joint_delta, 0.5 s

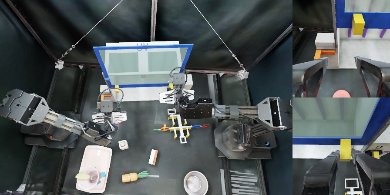R joints -5 -3 20 126 -68 -84, 190 -110 229, 76 13 -64, 16 -99 -1, 16. L joints -14 4 30 57 90 -129, 113 177 185, 89 9 -45, 11 -99 1, 44. Camera -192 -4 1000, 39 2 -92, 6 -100 1

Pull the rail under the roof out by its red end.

R503469360521393366484 L521658259657610592501
